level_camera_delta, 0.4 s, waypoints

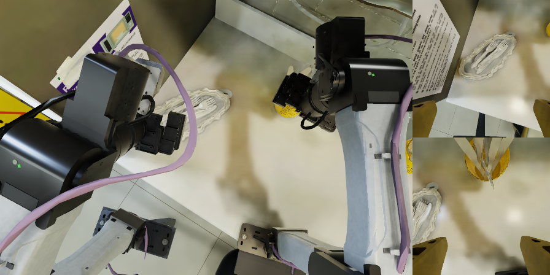R 210 519 220, 7 96 27, 89 7 -46, 73. L -100 445 170, 12 84 53, 97 2 -25, 94. Camera 760, 1 96 28, 100 -1 0

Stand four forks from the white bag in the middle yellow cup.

R458535525490521507492 L495500492499501500500
